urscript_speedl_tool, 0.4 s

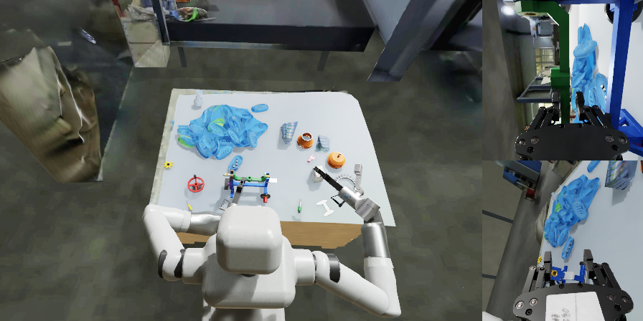R 357 1007 549, -57 19 80, 51 84 17, 40. L 17 1135 561, 32 0 95, -1 100 0, 21. Camera 1243, 1 86 51, 100 -1 0

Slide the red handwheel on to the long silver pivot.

speedl(in_tool([0.000, 0.000, 0.000, 0.00, 0.00, 0.00]), a=5) # right
rq_move(110) # right
speedl(in_tool([-0.010, -0.039, -0.073, -0.48, 0.00, 0.14]), a=5) # left
rq_move(181) # left
